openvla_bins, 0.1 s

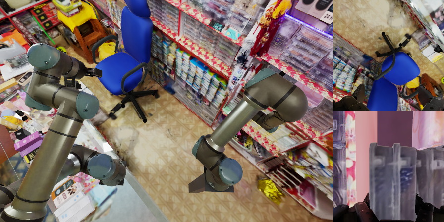R 707 -218 1071, 73 -60 32, 0 47 88, 67. L -357 -168 808, 0 -4 100, -100 -4 0, 88. Camera 1063, 1 -46 -89

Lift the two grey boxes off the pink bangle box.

128 128 128 128 128 128 79 128 128 128 128 128 128 255
